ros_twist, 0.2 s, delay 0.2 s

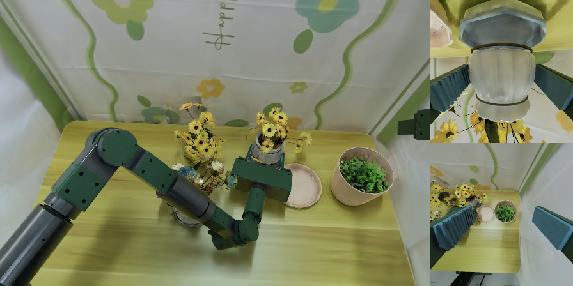R 386 -363 403, 56 2 -83, 4 -100 0, 86. L 528 -139 60, 91 -21 -36, 23 97 0, 86. Camera 64 -17 818, 55 3 -84, 6 -100 0

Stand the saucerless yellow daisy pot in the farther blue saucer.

right_twist: {linear: {x: 0.000, y: 0.000, z: 0.000}, angular: {x: 0.00, y: 0.00, z: 0.00}}
right_gripper: {position: 0.086}
left_twist: {linear: {x: -0.008, y: 0.010, z: -0.056}, angular: {x: -0.01, y: 0.01, z: 0.00}}
left_gripper: {position: 0.073}
